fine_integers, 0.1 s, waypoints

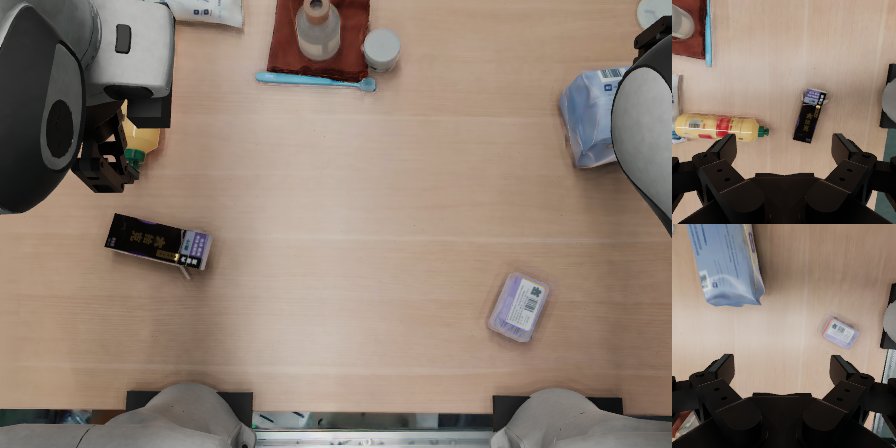R 335 -244 308, 0 1 -100, -100 -2 0, 85. L 329 249 315, 1 0 -100, -100 -1 -1, 85. Camera 121 37 900, 19 2 -98, 1 -100 -1
33463,-24411,30799,-22378,21972,176,8500,32884,24940,31548,-22318,22040,-93,8494

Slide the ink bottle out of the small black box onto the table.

33463,-24411,30799,-22378,21972,176,8500,32533,25187,30407,-22318,22040,-93,7500
